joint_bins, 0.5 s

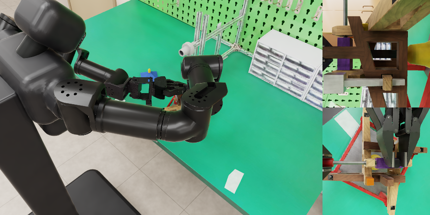R joints -90 -57 97 -104 -86 66 2, 463 -236 186, 20 22 -96, 75 -66 0, 13. L joints -41 19 -79 -86 -132 5 -26, 530 -148 205, 76 -65 -9, 65 76 0, 13. Camera -202 -740 1057, 49 49 -72, 72 -70 1

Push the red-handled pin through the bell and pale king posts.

129 136 127 136 126 128 127 0 128 128 128 128 128 128 128 0
